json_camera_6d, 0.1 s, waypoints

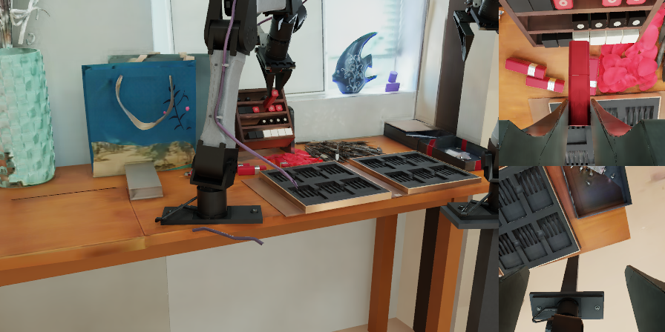R 575 -275 1288, -2 68 73, 100 0 2, 87. L 62 -197 1376, -17 72 67, 95 -7 31, 18. Camera 444, 0 -95 -31
{"right": {"position": [0.575, -0.275, 1.288], "rotation": [-0.015, -0.732, 0.682, 1.000, -0.001, 0.021], "gripper": 0.087}, "left": {"position": [0.062, -0.197, 1.376], "rotation": [-0.272, -0.689, 0.672, 0.947, -0.069, 0.313], "gripper": 0.018}}

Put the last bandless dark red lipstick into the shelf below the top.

{"right": {"position": [0.575, -0.275, 1.288], "rotation": [-0.016, -0.732, 0.681, 1.000, -0.001, 0.022], "gripper": 0.087}, "left": {"position": [0.060, -0.198, 1.392], "rotation": [-0.299, -0.689, 0.661, 0.930, -0.055, 0.363], "gripper": 0.005}}
